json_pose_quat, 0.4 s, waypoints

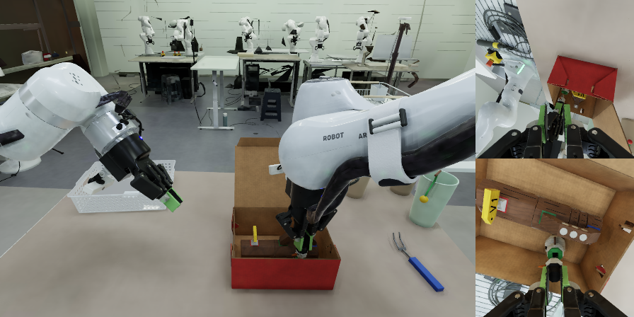R 330 -147 110, -2 0 -100, 37 -93 0, 16. L 348 133 191, -25 -65 -71, 94 1 -34, 22. Camera -99 -21 540, 88 4 -47, 5 -100 1
{"right": {"position": [0.330, -0.147, 0.110], "rotation": [0.001, 0.982, 0.191, -0.009], "gripper": 0.016}, "left": {"position": [0.348, 0.133, 0.191], "rotation": [0.129, 0.609, 0.698, -0.355], "gripper": 0.022}}

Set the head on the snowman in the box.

{"right": {"position": [0.332, -0.148, 0.097], "rotation": [-0.003, 0.980, 0.200, 0.001], "gripper": 0.000}, "left": {"rotation": [0.128, 0.607, 0.700, -0.354]}}
